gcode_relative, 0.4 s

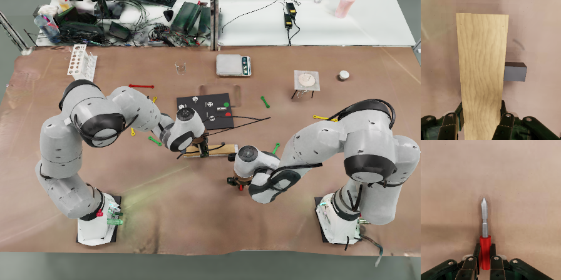R 110 -108 14, 0 -1 -100, 6 -100 1, 15. L 285 53 19, 3 -22 -98, 99 10 0, 45. Camera -300 28 1286, 45 0 -89, 0 -100 0

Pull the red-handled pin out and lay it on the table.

T1 G91 G1 X-0.3 Y0.4 Z0.8 A0.0 B0.0 C0.0 S0.3
T2 G91 G1 X1.1 Y-1.2 Z0.0 A-0.1 B-0.1 C0.1 S5.1
